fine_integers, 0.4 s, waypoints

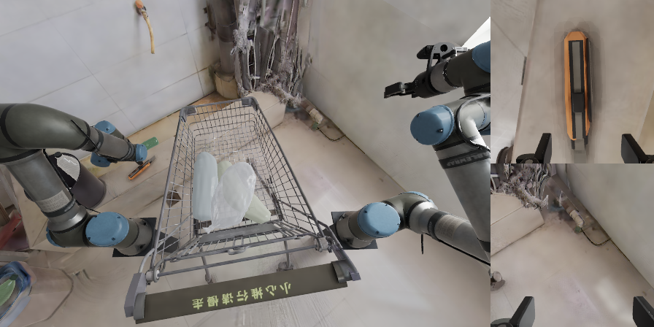R 372 -544 842, 49 -1 -87, -3 -100 0, 87. L 431 588 330, 0 0 -100, 71 71 0, 65. Camera -149 -21 1429, 44 0 -90, -3 -100 -2
37202,-54351,84228,30334,-497,7882,8729,43107,58822,32985,11991,28998,8,6535

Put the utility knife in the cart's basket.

37201,-54351,84230,30334,-496,7882,8742,41015,59798,26142,11669,29111,17,6174
